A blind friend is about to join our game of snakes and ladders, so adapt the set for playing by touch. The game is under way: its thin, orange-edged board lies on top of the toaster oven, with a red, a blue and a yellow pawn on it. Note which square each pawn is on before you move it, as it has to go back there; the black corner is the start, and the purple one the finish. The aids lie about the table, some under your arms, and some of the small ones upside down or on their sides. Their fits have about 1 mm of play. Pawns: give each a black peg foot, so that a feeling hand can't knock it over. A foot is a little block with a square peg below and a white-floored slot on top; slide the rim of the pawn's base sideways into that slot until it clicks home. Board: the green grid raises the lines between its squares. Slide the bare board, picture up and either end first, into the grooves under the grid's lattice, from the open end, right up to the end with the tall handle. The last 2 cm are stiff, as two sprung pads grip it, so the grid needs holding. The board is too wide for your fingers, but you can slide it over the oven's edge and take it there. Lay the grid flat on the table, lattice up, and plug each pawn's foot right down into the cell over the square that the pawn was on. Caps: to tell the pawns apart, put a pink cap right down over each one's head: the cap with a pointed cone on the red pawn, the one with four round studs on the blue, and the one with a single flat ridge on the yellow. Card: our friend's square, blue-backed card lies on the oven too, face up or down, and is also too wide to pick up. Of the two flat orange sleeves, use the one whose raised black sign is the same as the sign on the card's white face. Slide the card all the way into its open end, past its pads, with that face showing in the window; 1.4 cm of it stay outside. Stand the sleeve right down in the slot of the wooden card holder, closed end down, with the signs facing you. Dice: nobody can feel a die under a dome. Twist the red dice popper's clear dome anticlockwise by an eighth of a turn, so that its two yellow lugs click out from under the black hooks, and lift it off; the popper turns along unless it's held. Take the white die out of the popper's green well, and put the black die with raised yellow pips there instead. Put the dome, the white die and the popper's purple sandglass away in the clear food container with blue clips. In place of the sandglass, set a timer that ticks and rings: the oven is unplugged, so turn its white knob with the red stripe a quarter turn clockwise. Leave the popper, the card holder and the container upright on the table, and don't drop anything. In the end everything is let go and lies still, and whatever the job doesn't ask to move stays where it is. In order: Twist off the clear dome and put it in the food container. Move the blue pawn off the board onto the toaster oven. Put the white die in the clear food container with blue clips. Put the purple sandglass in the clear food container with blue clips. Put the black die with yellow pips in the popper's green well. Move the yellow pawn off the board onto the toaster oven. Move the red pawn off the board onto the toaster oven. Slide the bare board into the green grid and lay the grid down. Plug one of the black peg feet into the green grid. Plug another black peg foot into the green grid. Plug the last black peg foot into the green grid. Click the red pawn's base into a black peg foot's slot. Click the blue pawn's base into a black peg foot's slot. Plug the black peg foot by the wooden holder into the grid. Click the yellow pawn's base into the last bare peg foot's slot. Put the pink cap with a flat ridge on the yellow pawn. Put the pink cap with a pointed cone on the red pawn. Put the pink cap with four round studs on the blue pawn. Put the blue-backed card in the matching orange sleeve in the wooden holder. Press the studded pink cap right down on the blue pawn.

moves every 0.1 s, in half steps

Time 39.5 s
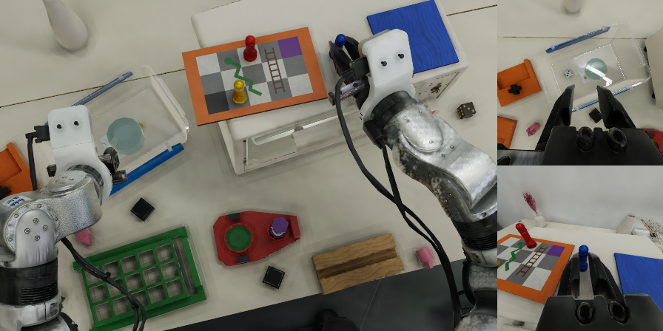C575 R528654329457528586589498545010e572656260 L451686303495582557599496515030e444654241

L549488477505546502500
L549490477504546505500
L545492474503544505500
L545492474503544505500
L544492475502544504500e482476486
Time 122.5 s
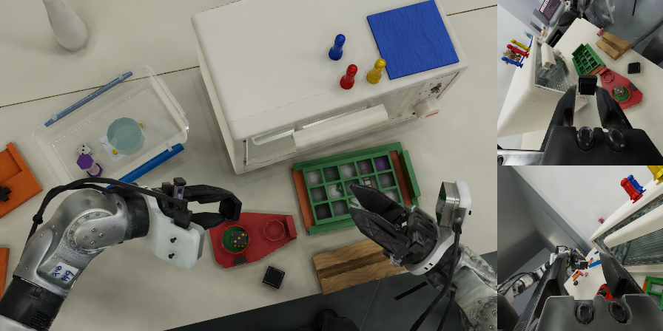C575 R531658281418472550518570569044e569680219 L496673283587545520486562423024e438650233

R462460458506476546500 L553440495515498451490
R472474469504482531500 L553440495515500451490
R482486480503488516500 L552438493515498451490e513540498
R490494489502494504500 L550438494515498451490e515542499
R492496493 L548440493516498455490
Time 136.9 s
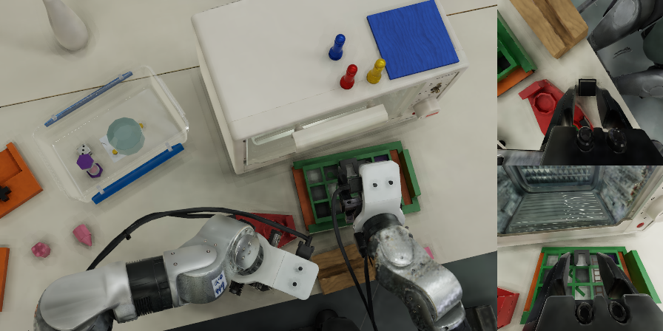C575 R539694301484552584598499520035e566682228 L509705263536592485463499407025e455652251

R499474498
R500480500
R498488501
R499492503
R499492503
R499492503
R499492503
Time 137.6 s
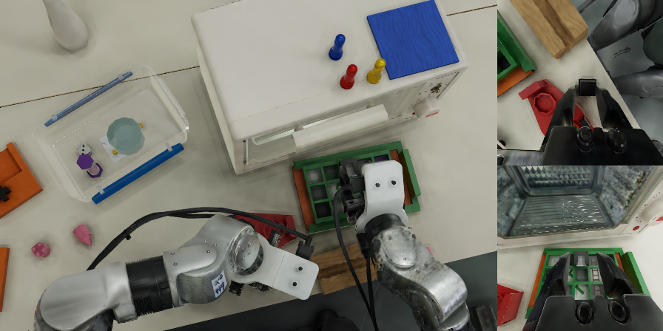C575 R539692300484552584598499520035e566681229 L509705263536592485463499407025e455652251

R499492503
R498494501
hold
hold
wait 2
L501486497
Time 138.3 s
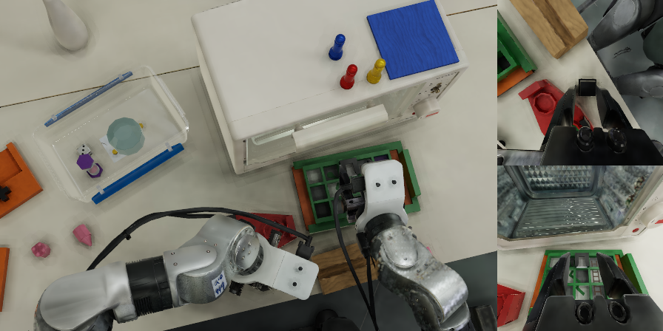C575 R538691300483551584598499520035e567681229 L509705263536592485463499407025e455652251

L501468497
L502448499496496495490
L503436507491492491490
R490494494510488502500 L502446510483484482490
R481488487521476503500 L502458510476480474490
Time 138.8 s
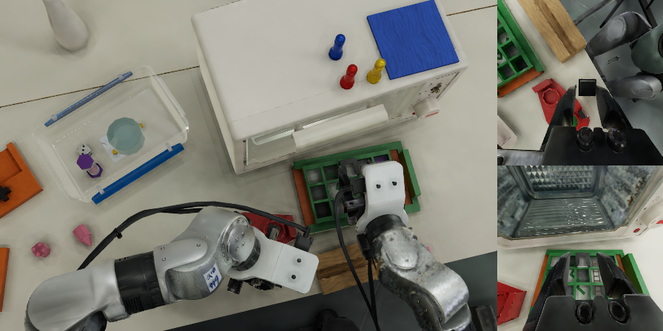C575 R538691300480549585597499523035e568681227 L509697263543588480468494405025e453650250

R473482480529468504500 L500466513473476471490
R466476480533464504500 L502468513472478469490
R466474480534464506500 L500470513474478468490
R470476479533464504500 L500472513474478468490
R471482476531464505505 L500470513474478468490
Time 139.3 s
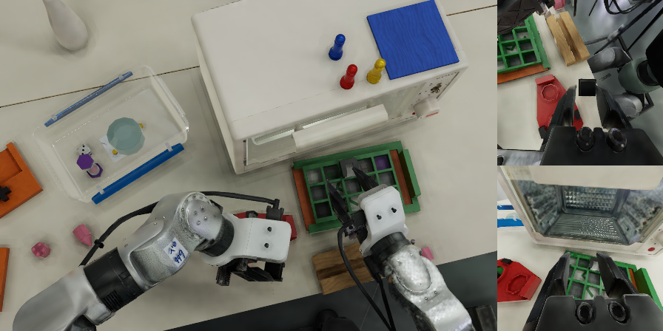C575 R533687295457529585588496546036e573677219 L509693264564572472482479404025e449654246

R472482473532464503505 L500470513473478466490
R472482473530464503505 L498470514471478467490
R474484473530464503500 L496470515471478467490
R476486472530462503500 L496468515474478468490
R477488469529464502500 L498468514473478466490
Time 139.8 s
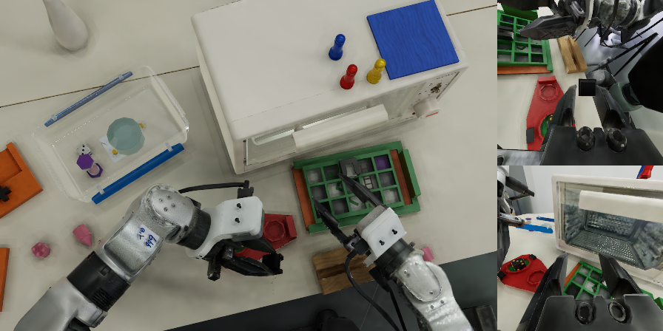C575 R527683290434508575574486566042e575676217 L509689266582549471491461408025e448658242

R476488467529464502500 L496468515473478466490
R474488468528464502500 L496468515473478466490
R474488468529462504500 L496468515473480466490
R476490467529462504500 L496468515473480466490
R477492466529464504505 L496468515471480467490
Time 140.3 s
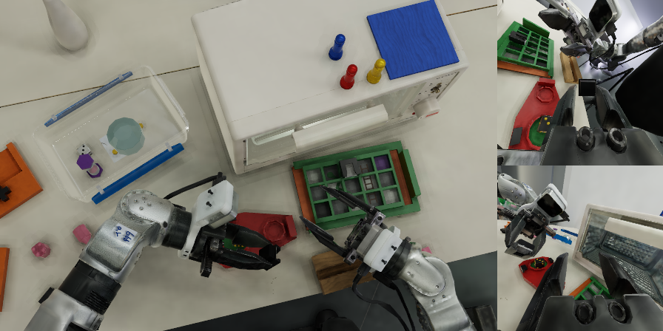C575 R522680284416491554554471579043e573677220 L508685268594524477495443418025e447662239

R477492466526464503505 L494468516471480467490
R477492466526464503500 L494468516471480467490
R479490466525464506500 L493468514471480467490
R481492465525464506500 L492468515471480467490
R481492465523466507500 L492468515471480467490
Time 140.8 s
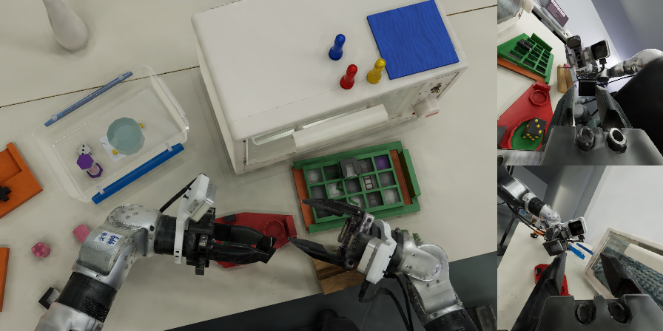C575 R517677278405480525532455583046e571679227 L507680270599499490492428431025e447666236

R489498476515478504500 L494474512482486475490e505518487
R492500477512482503500 L496476511484488481490
R492500479511482504500 L494478512488490484490
R491498480511480504500 L494480510486490484490
R493500481509484505500 L494480507487490482490
